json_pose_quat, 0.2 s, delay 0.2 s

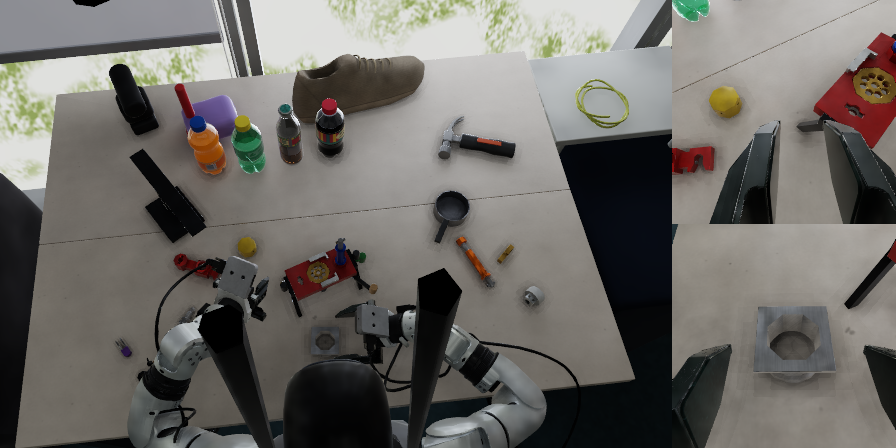R 227 -9 56, 7 87 -49, 100 -8 0, 75. L 323 131 141, 72 -38 -58, -46 -89 0, 24. Camera -27 12 1047, 44 -3 -90, -8 -100 -1
{"right": {"position": [0.227, -0.009, 0.056], "rotation": [0.342, -0.636, -0.585, -0.369], "gripper": 0.075}, "left": {"position": [0.323, 0.131, 0.141], "rotation": [0.109, 0.862, -0.212, 0.447], "gripper": 0.024}}

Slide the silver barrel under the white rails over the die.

{"right": {"position": [0.227, -0.011, 0.053], "rotation": [0.339, -0.638, -0.586, -0.368]}, "left": {"rotation": [0.109, 0.862, -0.212, 0.448], "gripper": 0.025}}
